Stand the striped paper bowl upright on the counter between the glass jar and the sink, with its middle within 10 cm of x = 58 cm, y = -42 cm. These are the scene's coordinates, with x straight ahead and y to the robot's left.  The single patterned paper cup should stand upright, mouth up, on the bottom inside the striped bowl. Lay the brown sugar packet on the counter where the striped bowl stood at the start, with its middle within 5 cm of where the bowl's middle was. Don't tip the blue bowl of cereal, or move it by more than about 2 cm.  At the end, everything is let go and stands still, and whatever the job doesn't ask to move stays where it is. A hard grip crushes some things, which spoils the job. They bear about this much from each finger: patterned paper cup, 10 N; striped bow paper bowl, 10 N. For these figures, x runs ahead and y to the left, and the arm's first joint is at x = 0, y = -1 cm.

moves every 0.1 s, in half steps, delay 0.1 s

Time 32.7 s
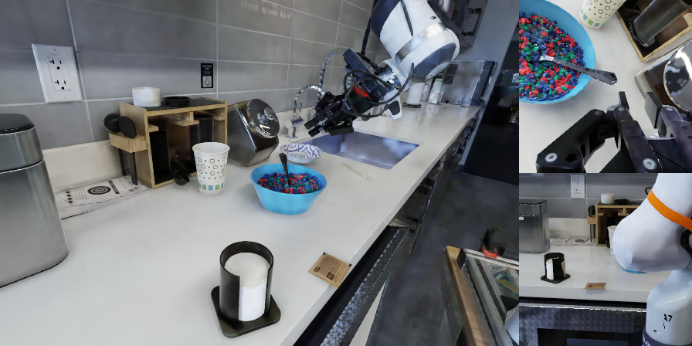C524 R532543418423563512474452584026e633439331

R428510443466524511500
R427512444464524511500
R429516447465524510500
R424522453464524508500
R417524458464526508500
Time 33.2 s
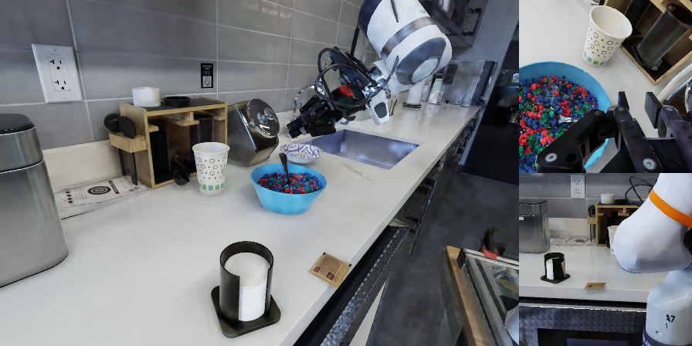C524 R519542406418557510489467594026e630438330

R419524468466524507500
R417530475467522506500
R421532482470522506500
R426534488472520505500
R443530496480516502500
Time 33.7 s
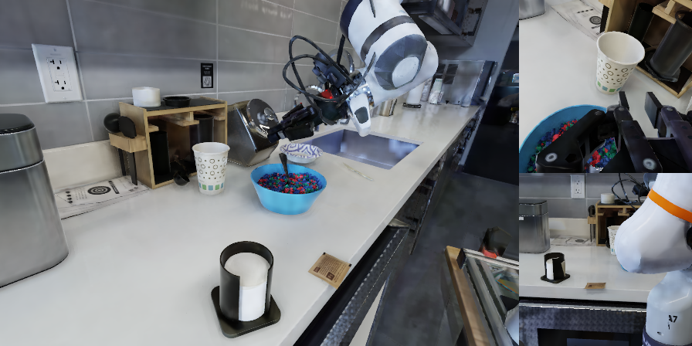C524 R506543398416552511502483599026e623439331

R450528501482512503500
R453526503482512503500
R456524504483510504500
R458524500483508504500
R461522500486508505500
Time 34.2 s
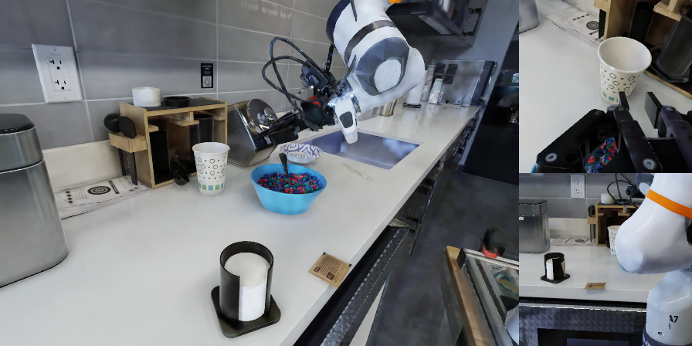C524 R500546397415552512509491599026e616439332

R464522501486508505500
R464522501488506504500
R464522501488506504500
R467520501488504504500
R472518502490504502500
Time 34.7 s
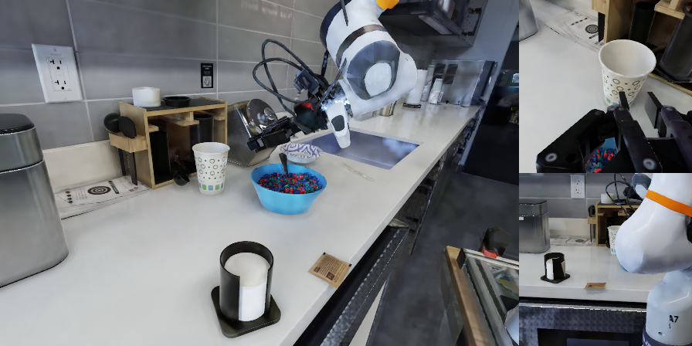C524 R496548396415551513512496599026e612440332

R478514503491502501500
R482512503494502502500
R482512503494502502500
R484512501494502502500
R487512502494502502500
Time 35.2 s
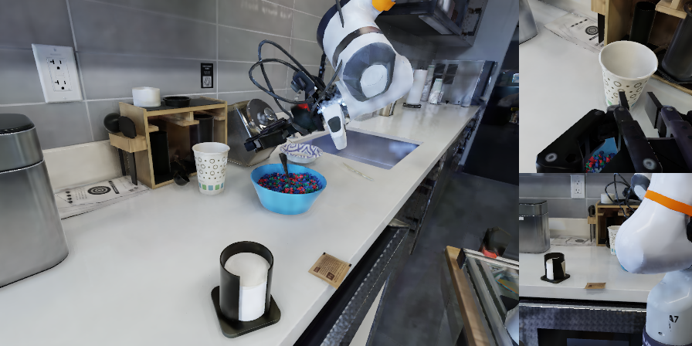C524 R494549396414550512513498599026e610440333

R491510504
R496506505
R498500504
hold
R502496499
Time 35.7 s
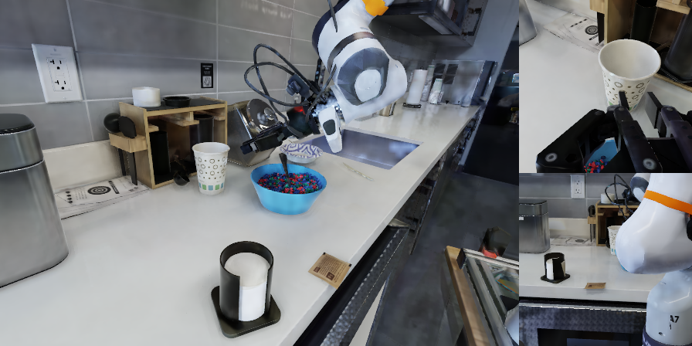C524 R493550397414550512514500599026e607441333

R503496498
R503498498
R503498498
R503498498
R503498498
R503498498
R503498498
R503498498
R503498498
R503498498
R503498498
R503498498
R503498498
R503498498
R503498498
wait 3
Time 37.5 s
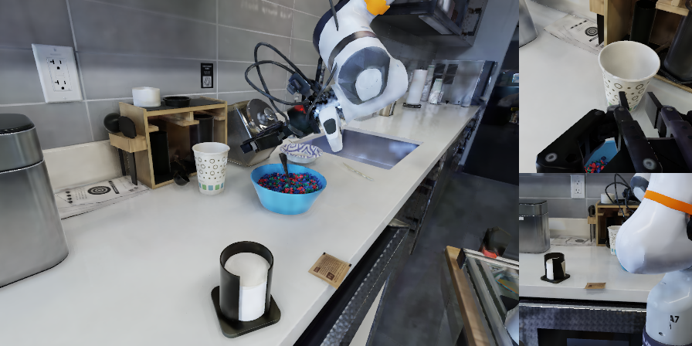C524 R493550396414550512514500599026e608441333

hold
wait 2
R494504502502500499540
R488508504502500499540
R479514505502500499540
R469520507502500499540
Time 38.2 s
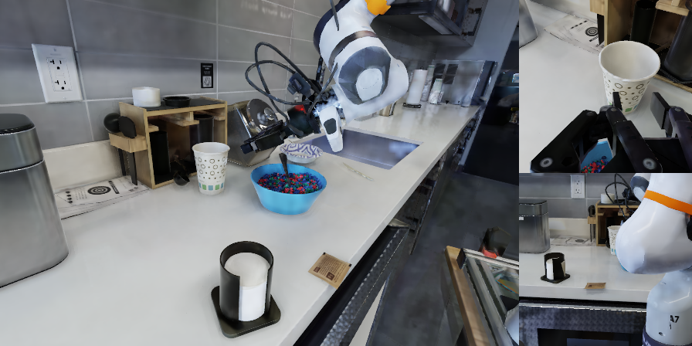C524 R493550396414550512514500599043e607441333

R455528509502500499540
R446536513501500497531
R434546517501500497521
R426552520502500496512
R420556522
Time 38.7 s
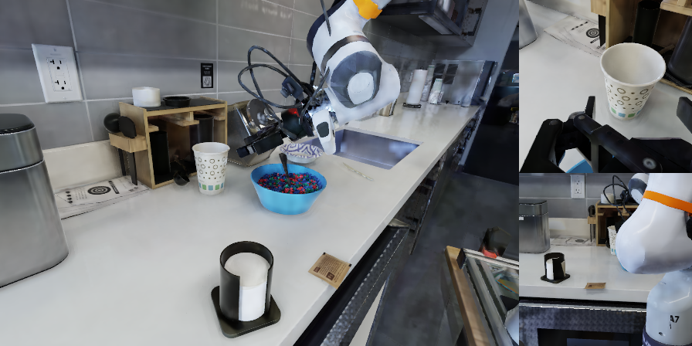C524 R489552396414549511513501599087e603442334

R419556520
R434546517
R440542515
R447538515
R451534514
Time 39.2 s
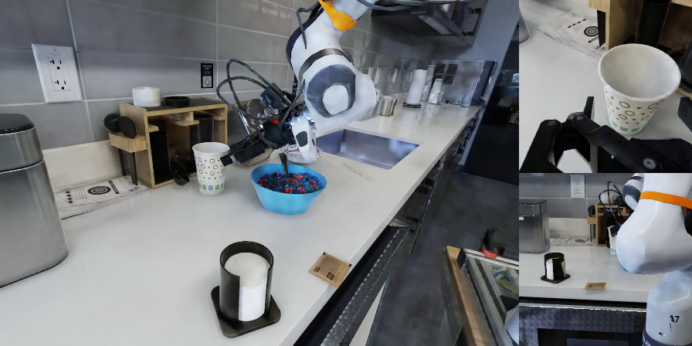C524 R480558398414550511513500599088e593447335

R453532513
R456532511
R458530510
R464528508
R464528508
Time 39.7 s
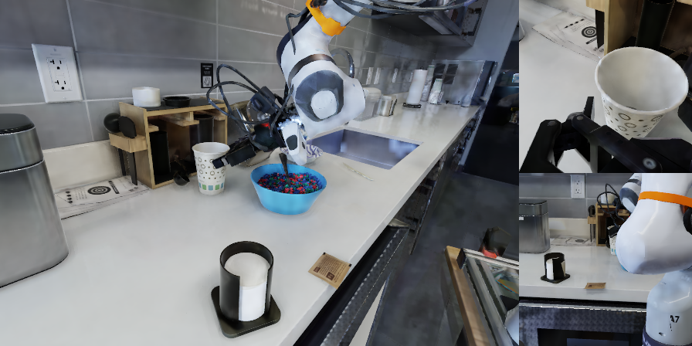C524 R475560399414550512513499599088e588449335

R464530508
R467528506
R472526505
R476524504
R478520503
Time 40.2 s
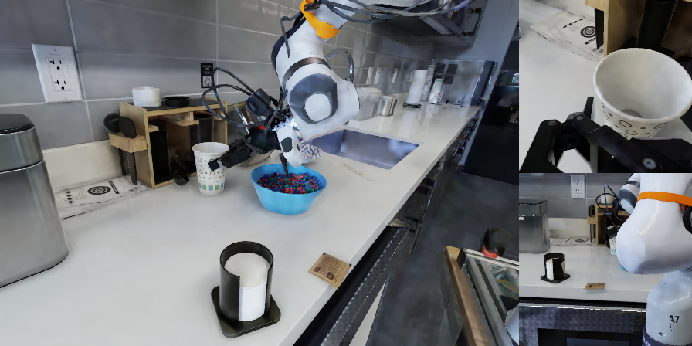C524 R473561400414550512513499599088e585450335

R481518504
R482518503
R488516504
R492510503
R497502502
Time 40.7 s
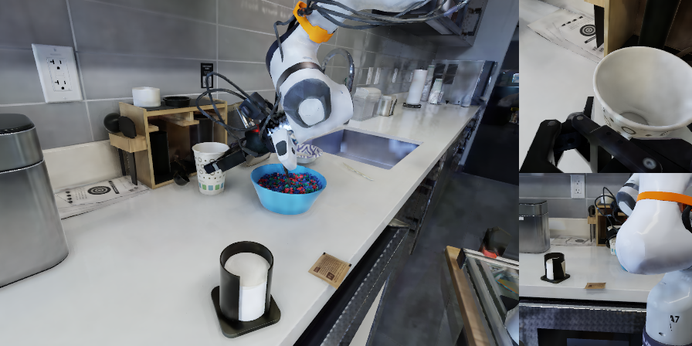C524 R471564400415551512513499599088e583452336

R501496502
R503494501
R504494499
R506496501
R504496499
R504496499
R504496499
R504496499
R504496499
R505496497
R505496497
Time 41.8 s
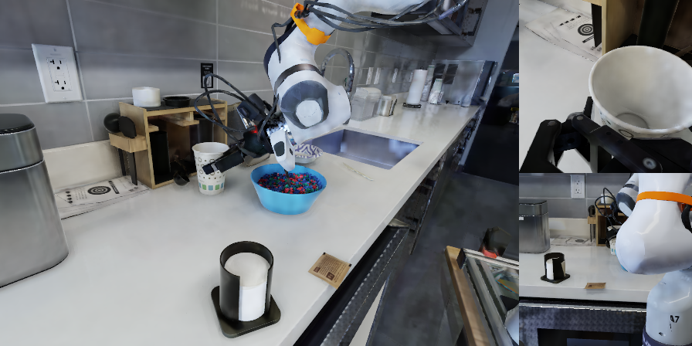C524 R470564401415551512514500599088e582453336

R504496495
R504498495
R505500497
R505502497
R503502498
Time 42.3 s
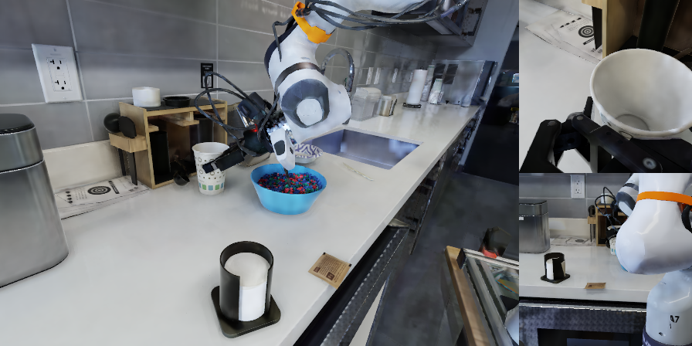C524 R470563400414550512514500599088e582453336

hold
hold
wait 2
R501500502500500500491
R501500502500500500491
R500500500500500500493
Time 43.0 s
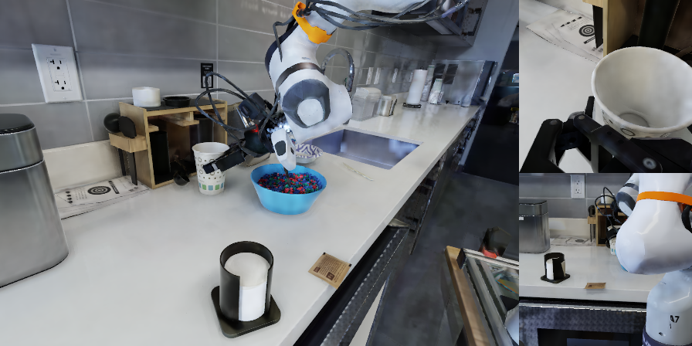C524 R470564400415550512514500599082e583452336

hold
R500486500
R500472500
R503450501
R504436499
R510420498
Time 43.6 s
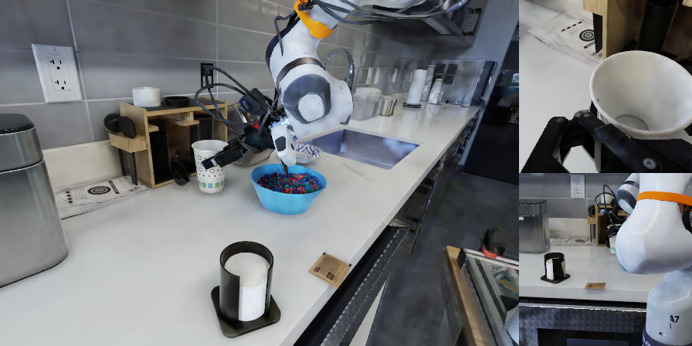C524 R470560400414550512513499599079e585451335

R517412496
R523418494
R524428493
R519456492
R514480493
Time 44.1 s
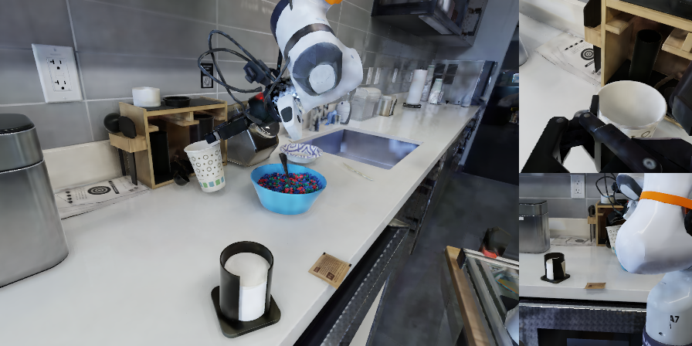C524 R472545401414549512513499599079e593446334

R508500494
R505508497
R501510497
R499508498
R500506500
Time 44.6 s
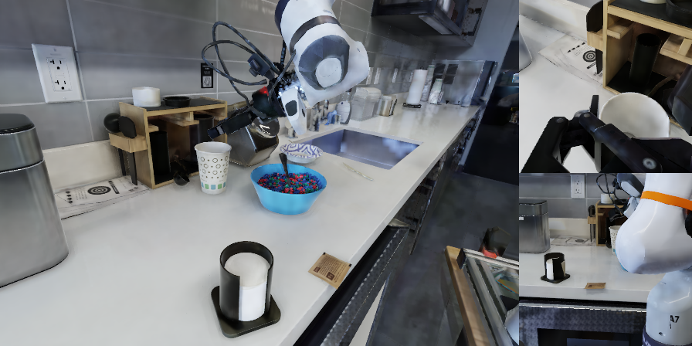C524 R473543400414550512513499599079e596445333

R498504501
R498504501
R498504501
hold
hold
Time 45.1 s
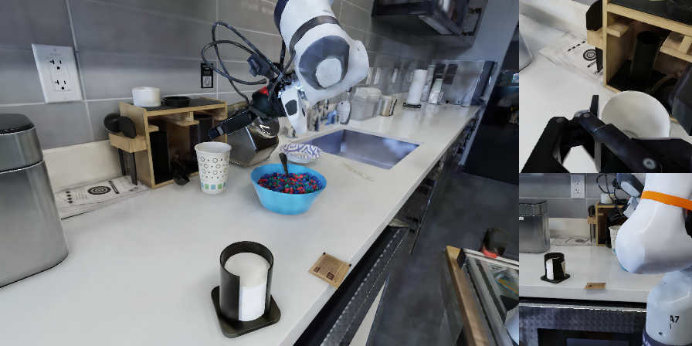C524 R474543400414550512514500599079e596445333

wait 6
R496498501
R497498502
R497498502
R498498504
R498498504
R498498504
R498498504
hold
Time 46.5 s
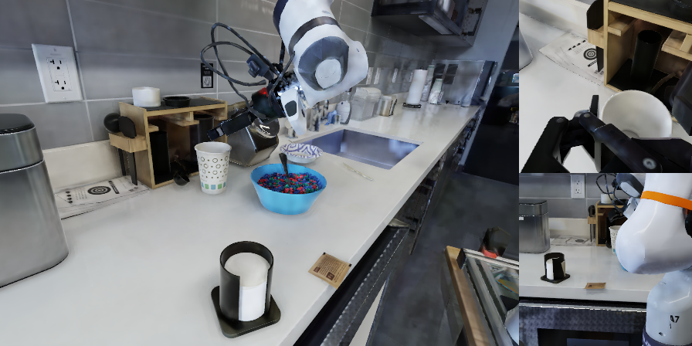C524 R473543399414551512514500599079e596445333

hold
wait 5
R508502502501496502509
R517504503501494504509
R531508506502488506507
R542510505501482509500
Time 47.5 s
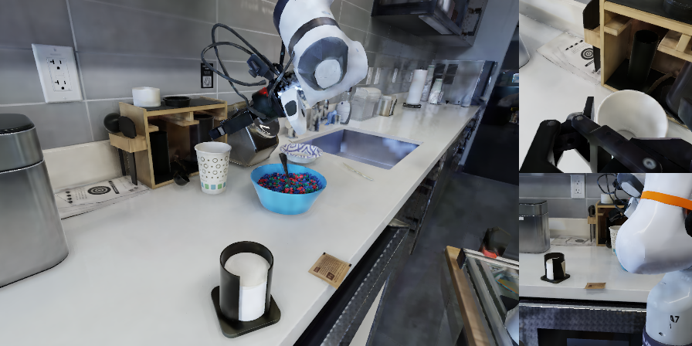C524 R474544401415551512514500599088e596445334

R557522504500474514500
R565530506500468517500
R550546499500466522500
R531562493500468524500
R499568484500472522500
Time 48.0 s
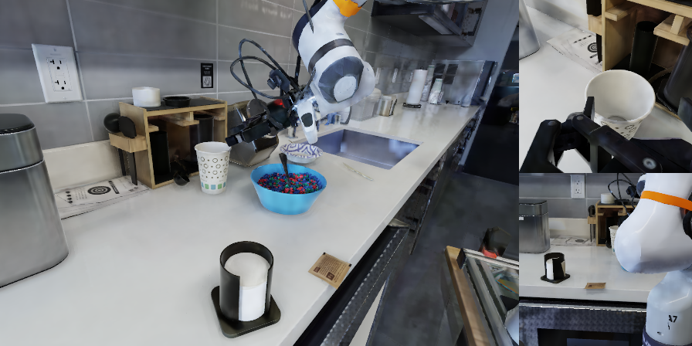C524 R481549404410544500501501600088e596446337

R476568480501478516500
R469548483502486513500
R457528491502492510500
R456514496502496510500
R457504498502498510500
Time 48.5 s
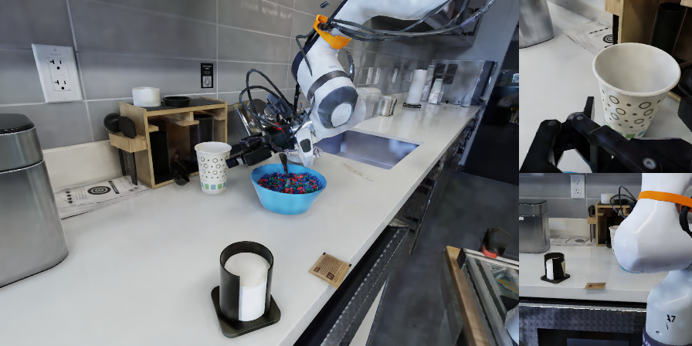C524 R479560402409540490490501599088e587451341

R467500498502498510500
R473500499501498509500
R477500499501498509500
R476500497501500509500
R476500497501500509500
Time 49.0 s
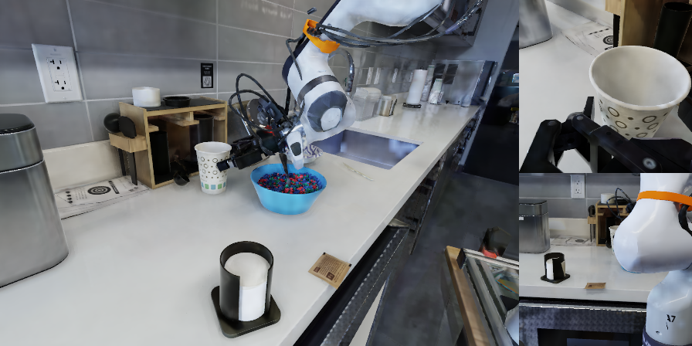C524 R474562401409540490489501599088e584453342

R478500496501500509500
R478500496501500509500
R483498497501500509500
R487496499503500508500
R492494498503498508500
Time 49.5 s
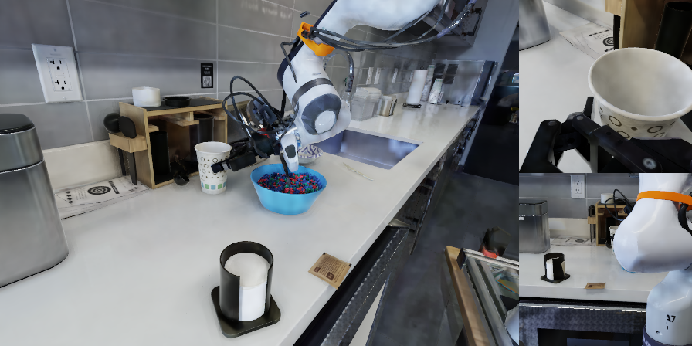C524 R471564401409539490490501599088e582455342

R494492499503498508500
R494492499503500508500
R496492498500500507500
R496494498500500507500
R499496498
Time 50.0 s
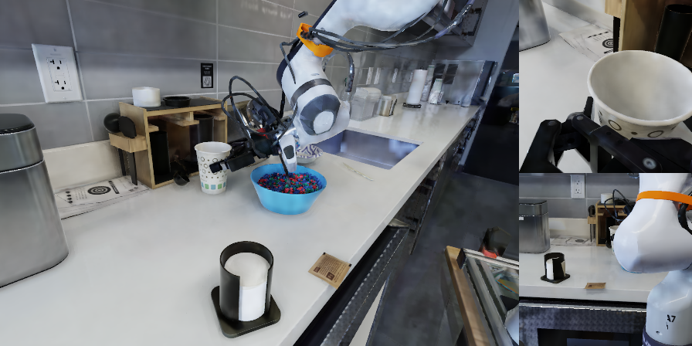C524 R470563401408538490490500599088e581455342

hold
R504498502
R506498501
R503500498
R502500496
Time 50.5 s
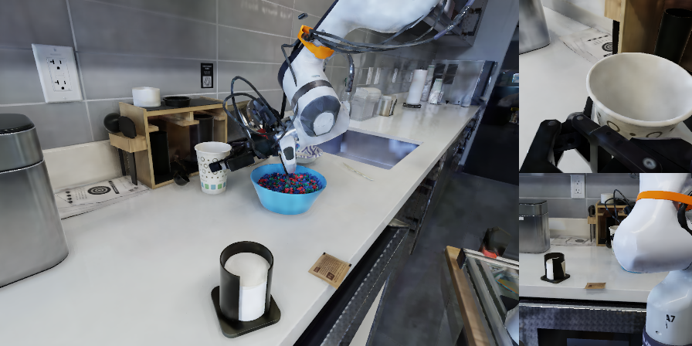C524 R470563401407536490490500599088e581455343

R502500496
R502500496
R503500498
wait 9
R502496499500500500491
R502496499500500500491
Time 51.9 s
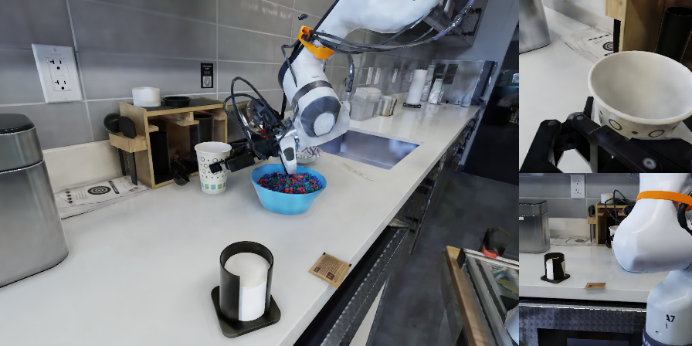C524 R470563401407536490489500599087e581455343

R501496497500500500493
R502498496
R502496496
R501494497
R501490497501500502500
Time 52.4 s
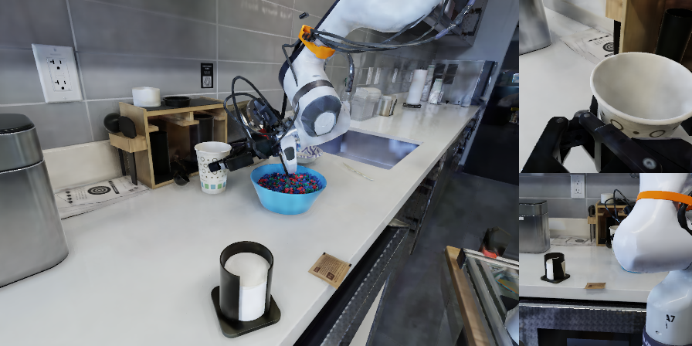C524 R470563401407536490490500599079e582455343

R499486498
R499482498501500504500
R499480498
R499476498499500506500
R499474498499498506500
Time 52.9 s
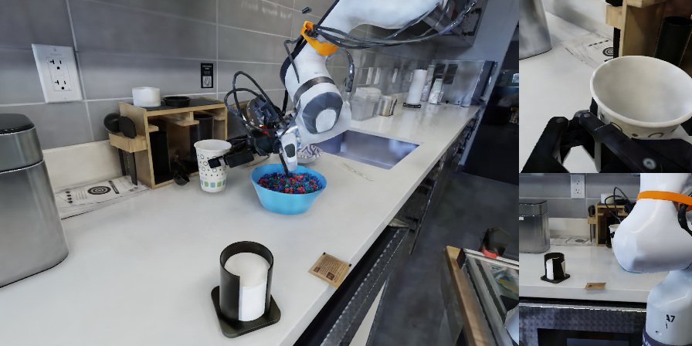C524 R470560401407534490490500599079e583454343

R499472498499498506500
R500474500
R503482501
R503490501
R503496501
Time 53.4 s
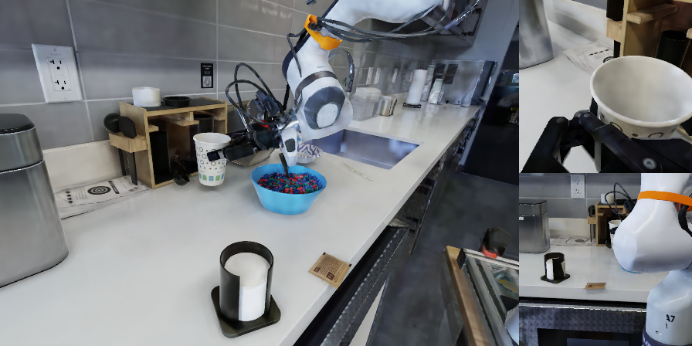C524 R470555400406532490489500599079e585453342

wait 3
R508486502498500501500
R514472503
R525450505498504501500
R534432503
R549416505499508498500
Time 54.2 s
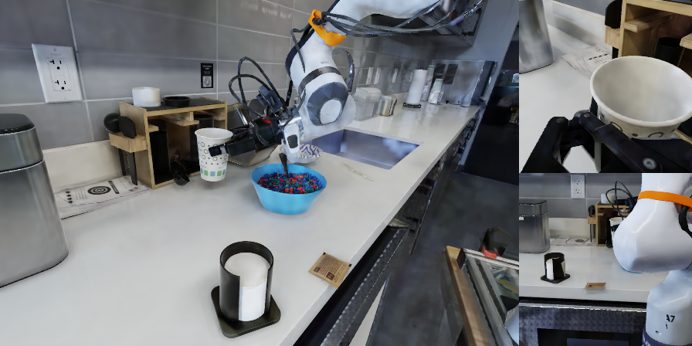C524 R471551401405530491490499600079e588451341

R562406508498510497500
R577416512497512495500
R589430516497512495500
R597446520497514495500
R574468515497510495500
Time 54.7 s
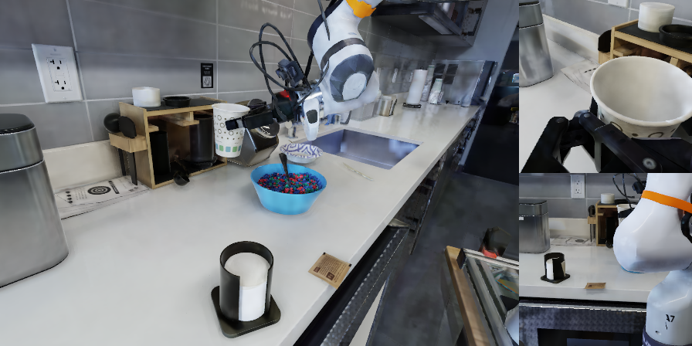C524 R482536404404529496495499600079e602444338

R576482518497510495500
R578494521495508493500
R588500529497510492500
R573498527498508494500
R575494528497510495500
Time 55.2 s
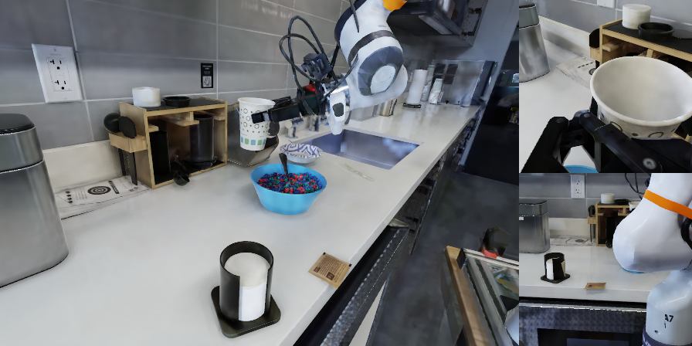C524 R496534408404530500500499600079e613440336

R578494528498508497500
R589494533498510497500
R573494527498508497500
R573492532499508498500
R573494535499508498500
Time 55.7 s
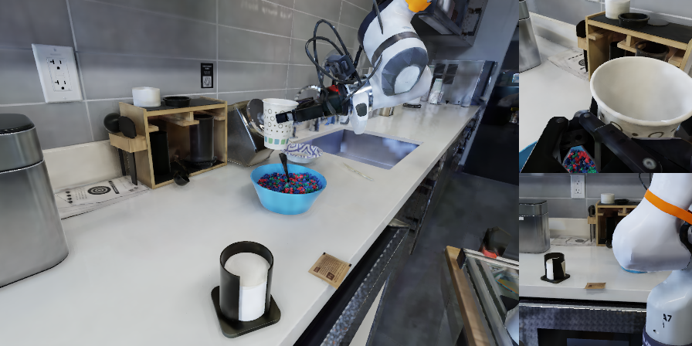C524 R510534413405531505505499600079e621439335

R581496543499508498500
R567496536497506499500
R566496542497506499500
R566500546497506499500
R570502556497508499500
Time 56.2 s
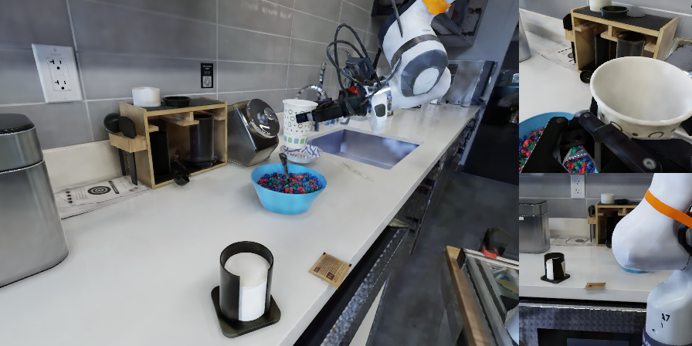C524 R523535420405531510510499600079e626439334

R558502548496506501500
R556506556496506501500
R555512562497506499500
R559520574496508498500
R547520567498506497500
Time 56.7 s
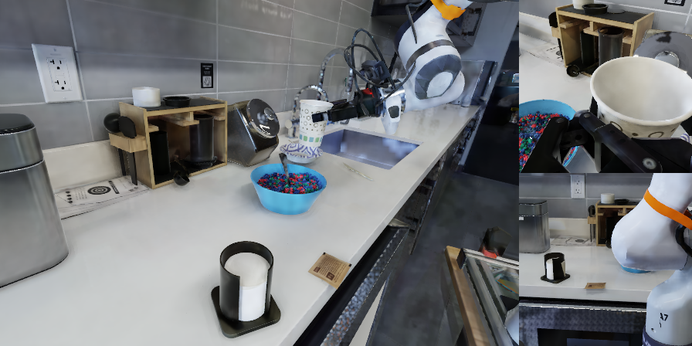C524 R535535427405530514514499599079e628439335

R544524577499506496500
R541528586499504496500
R544532598501506494500
R535532585500504493500
R536536590500504493500
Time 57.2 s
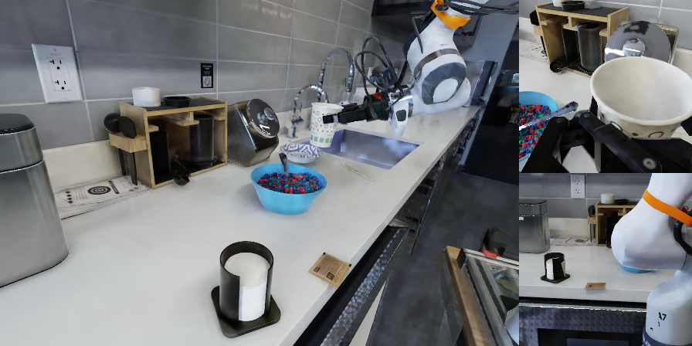C524 R545538437406528518519501598079e624440339

R535536593500504493500
R541536601501504494500
R544538606501506494500
R541538601501506494500
R533536594501506494500
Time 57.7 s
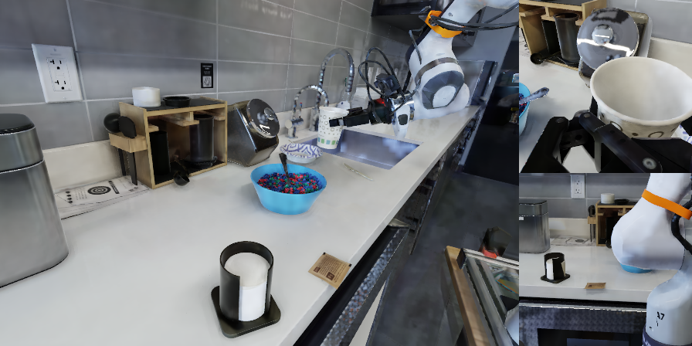C524 R553542449407529521523501597079e616443347

R517528573499504496500
R513524564
R511520561499504496500
R512516560
R512514555
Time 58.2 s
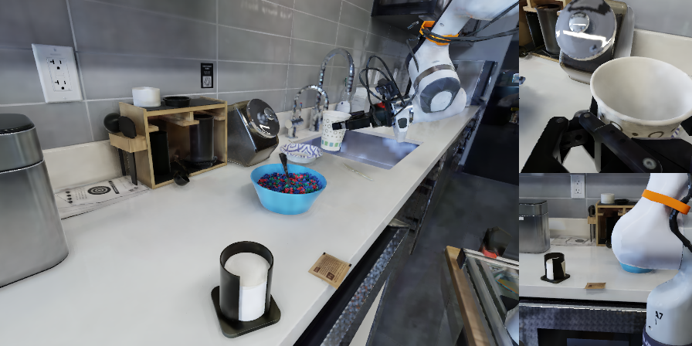C524 R558546457408530524525500597079e611446353

R510512549
R509512548
R508512546499504498500
R506514547
R505514545
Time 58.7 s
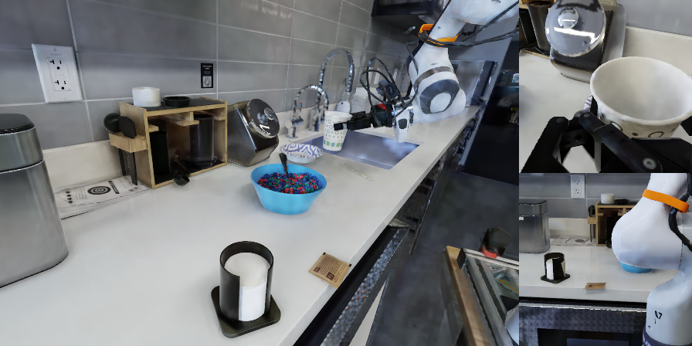C524 R560547461408530525526499597079e609448356

R503512539
R501510536
R497508531
R496506529
R495506528
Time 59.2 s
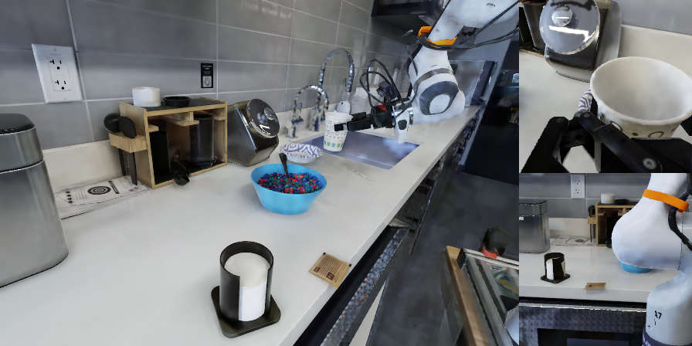C524 R561548463408530526527499596079e608449358

R497506527
R497506524
R497506517
R498504511
R501502504
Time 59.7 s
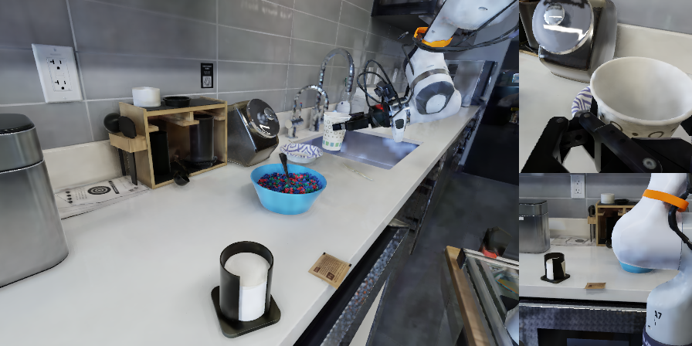C524 R561549466408531526527499596079e606451360

hold
R501496497
R501496497
R499496496
R499496496
R499496496
R499496496
R499496496
R499496496
R499496496
R499496496
R499496496
R499498496
R501500494
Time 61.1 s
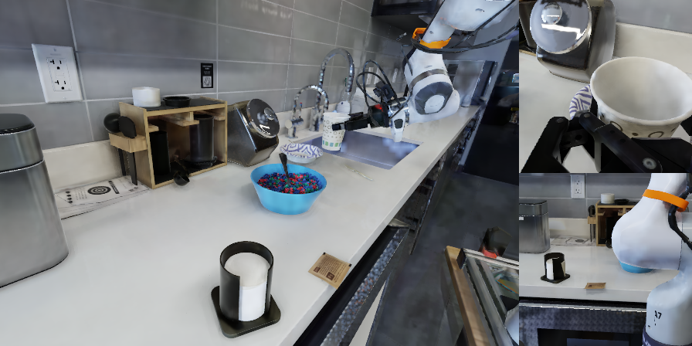C524 R561549467408531526527500596079e606451360

R502500496
hold
hold
hold
hold
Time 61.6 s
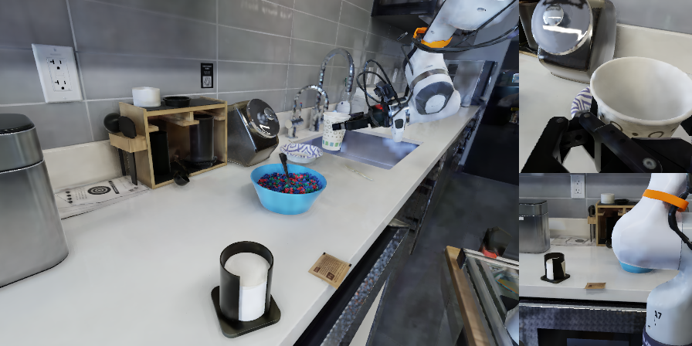C524 R561549466408531526527500596079e606451360

hold
R487502502
R475502503
R453502506499498498500
R438502509
R421502516501496497500
R407502521
R426506523
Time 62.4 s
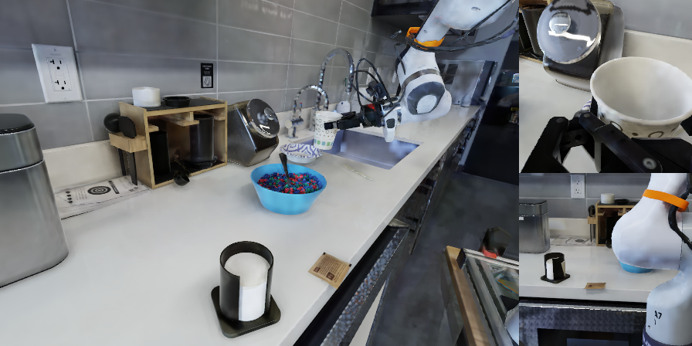C524 R552548465407529523524500597079e605451359

R425522525498498494500
R429536527497498492500
R438542531497498492500
R450558530497500492500
R463566528497500492500
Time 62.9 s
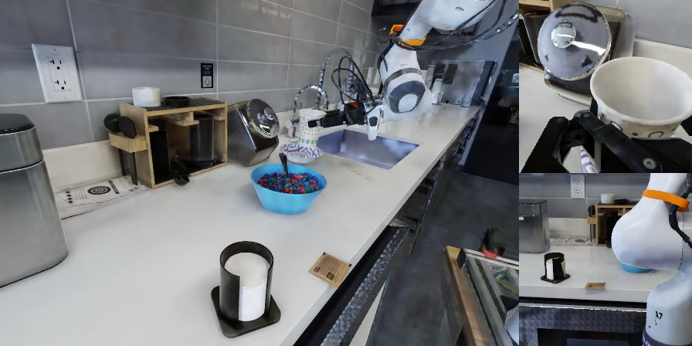C524 R539548465406528521522500598079e601453360

R474570525498502494500
R481560525500502493500
R484554523
R489546522504500495500
R490544521504498495500
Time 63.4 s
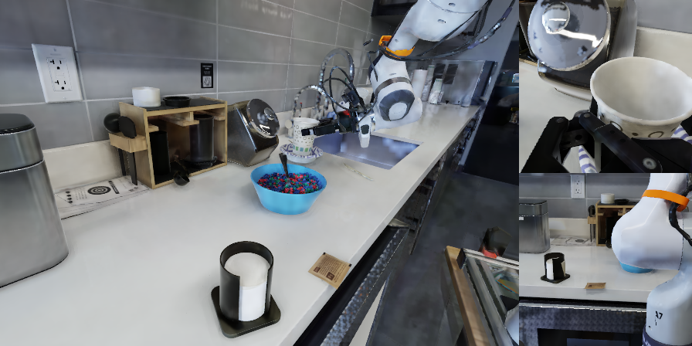C524 R536555466407530521523502597079e597456363

R492542520
R492538520
R492538520
R491538518
R493534517
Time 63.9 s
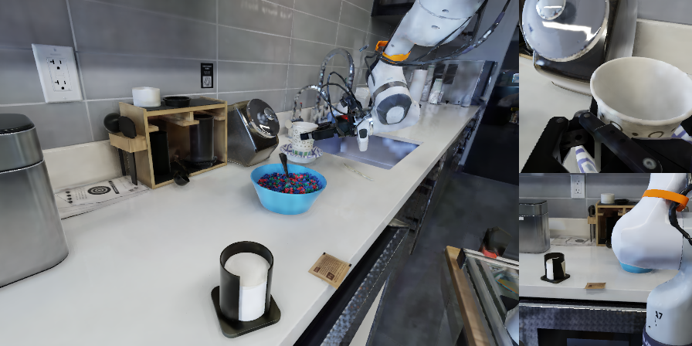C524 R536559467407531521523502597079e595458364

R491528516
R491524516
R491520516
R493518515
R493518515
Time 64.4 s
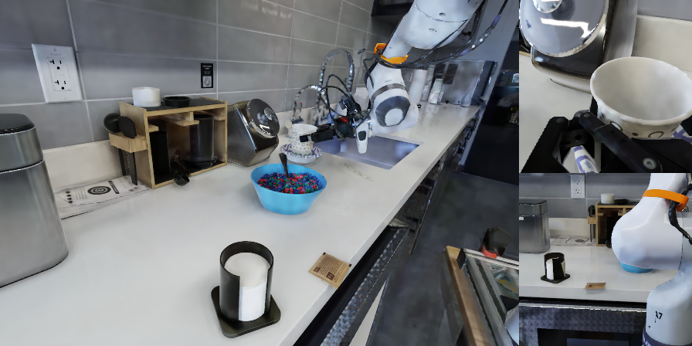C524 R536560467407531521523502597079e595459365

R495518513
R494514509
R496510505
hold
hold
